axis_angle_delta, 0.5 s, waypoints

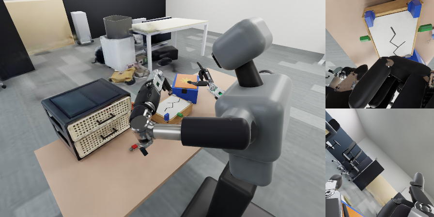R 392 -279 241, 88 32 35, -4 -69 73, 104, tips 23 -34 158, 11 101 145, -2 34 79, -16 33 80, -26 24 71. L 388 -9 227, -14 -48 -87, 96 -28 0, 40, tips -23 14 163, -10 64 149, 2 34 81, 17 33 81, 27 23 72. Camera -56 613 679, 49 -64 -59, -80 -61 0

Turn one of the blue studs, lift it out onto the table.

left position: -4.2 -3.4 -4.5; rotation: 0.74 0.03 -0.67 7.0; gripper: 3.6; thumb: 0.0 0.0 0.0; index: 0.0 0.0 0.0
